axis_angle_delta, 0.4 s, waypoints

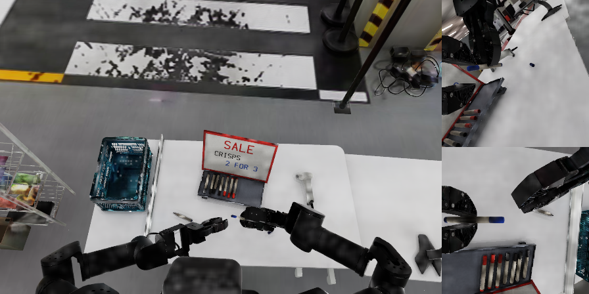R 383 -138 131, 24 53 -81, 97 -16 18, 10. L 362 -47 157, 45 -77 -45, 39 62 -68, 29. Camera 35 -28 1380, 48 0 -88, 2 -100 2

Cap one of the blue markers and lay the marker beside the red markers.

right position: 7.3 0.1 1.8; rotation: -0.31 -0.51 0.80 36.9; gripper: 0.6
left position: 1.4 7.2 1.5; rotation: 0.72 -0.34 -0.60 38.2; gripper: 3.0
